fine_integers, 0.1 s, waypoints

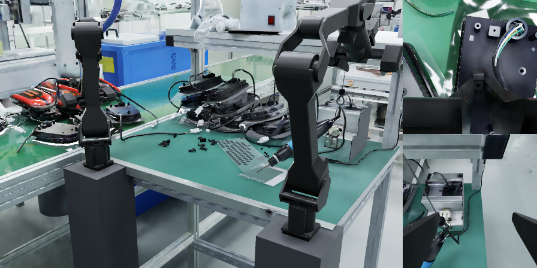R 349 -315 291, 78 -2 -62, -2 -100 0, 85. L 205 582 59, 11 34 -94, 95 -30 0, 9. Camera -777 -592 489, 78 54 -32, 57 -82 0
34948,-31453,29072,28198,-302,13626,8546,20539,58171,5866,-23348,-17184,-4251,950

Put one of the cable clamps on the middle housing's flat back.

34945,-31462,29094,28188,-298,13633,8547,20575,58187,5556,-23233,-17254,-4198,539
